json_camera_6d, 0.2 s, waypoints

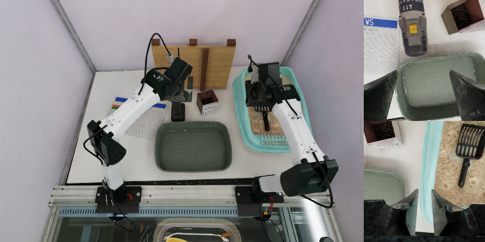R 284 -85 852, -5 -17 98, 99 -11 3, 21. L -20 -102 866, 12 -15 98, 99 7 -11, 85. Camera 949, -3 -51 -86
{"right": {"position": [0.284, -0.085, 0.852], "rotation": [-0.102, -0.979, -0.177, 0.994, -0.109, 0.027], "gripper": 0.021}, "left": {"position": [-0.020, -0.102, 0.866], "rotation": [0.048, -0.987, -0.152, 0.991, 0.066, -0.114], "gripper": 0.085}}

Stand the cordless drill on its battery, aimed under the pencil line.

{"right": {"position": [0.284, -0.085, 0.852], "rotation": [-0.109, -0.978, -0.177, 0.993, -0.116, 0.029], "gripper": 0.022}, "left": {"position": [-0.045, -0.083, 0.837], "rotation": [0.086, -0.985, -0.151, 0.991, 0.100, -0.088], "gripper": 0.085}}
